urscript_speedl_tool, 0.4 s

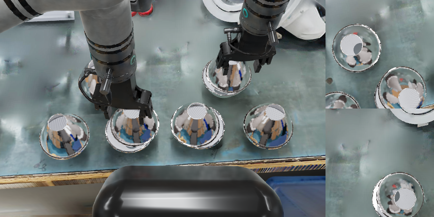R 133 585 405, -1 99 10, 100 0 9, 52. L -67 585 312, 0 100 0, 98 0 -17, 53. Camera 731, -1 88 48, 100 1 0

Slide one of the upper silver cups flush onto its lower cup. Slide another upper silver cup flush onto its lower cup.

speedl(in_tool([0.010, -0.007, 0.003, 0.00, 0.00, -0.01]), a=5) # right
rq_move(44) # right
speedl(in_tool([-0.014, 0.009, 0.002, 0.00, 0.00, 0.00]), a=5) # left
rq_move(45) # left
